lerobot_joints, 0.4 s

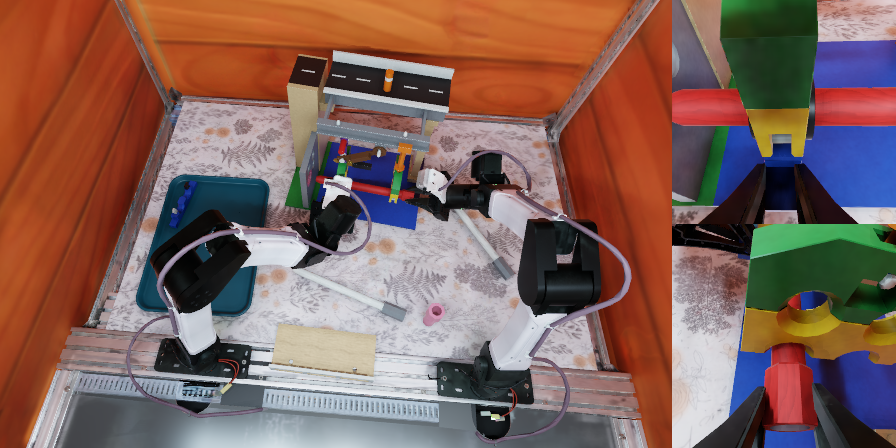R joints 7 106 63 -14 -55 -68, 398 -132 108, 24 84 -48, 96 -13 25, 25. L joints -47 104 51 17 -36 -21, 383 42 91, 87 -9 -49, -12 -99 -2, 18. Camera -135 19 940, 47 2 -88, 8 -100 2
{"right_j1.pos": 6.5, "right_j2.pos": 105.6, "right_j3.pos": 63.4, "right_j4.pos": -14.1, "right_j5.pos": -55.1, "right_j6.pos": -68.1, "right_grip.pos": 28, "left_j1.pos": -47.2, "left_j2.pos": 103.6, "left_j3.pos": 50.8, "left_j4.pos": 16.9, "left_j5.pos": -35.6, "left_j6.pos": -21.0, "left_grip.pos": 19}

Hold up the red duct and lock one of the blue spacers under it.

{"right_j1.pos": 6.5, "right_j2.pos": 105.6, "right_j3.pos": 63.4, "right_j4.pos": -14.0, "right_j5.pos": -54.9, "right_j6.pos": -68.0, "right_grip.pos": 0, "left_j1.pos": -45.9, "left_j2.pos": 99.2, "left_j3.pos": 58.5, "left_j4.pos": -0.7, "left_j5.pos": -30.1, "left_j6.pos": -25.2, "left_grip.pos": 0}
